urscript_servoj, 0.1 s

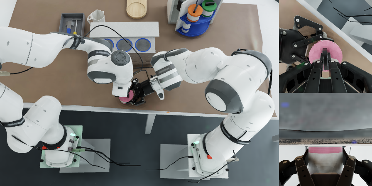R joints 43 10 1 -147 104 121 24, 214 62 18, -31 86 -41, -94 -33 1, 71. L joints 59 32 -121 -149 34 126 58, 213 55 72, -2 -1 -100, -61 79 0, 11. Camera -187 -27 1094, 37 1 -93, 6 -100 1
servoj([0.7555, 0.1725, 0.0140, -2.5729, 1.8069, 2.1175, 0.4269]) # right
rq_move(50) # right
servoj([1.0301, 0.5577, -2.1106, -2.5951, 0.5886, 2.2058, 1.0195]) # left
rq_move(223) # left

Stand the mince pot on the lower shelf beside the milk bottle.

servoj([0.7563, 0.1732, 0.0140, -2.5719, 1.8069, 2.1176, 0.4269]) # right
rq_move(166) # right
servoj([1.0314, 0.5527, -2.1135, -2.5983, 0.6070, 2.2048, 1.0320]) # left
rq_move(166) # left
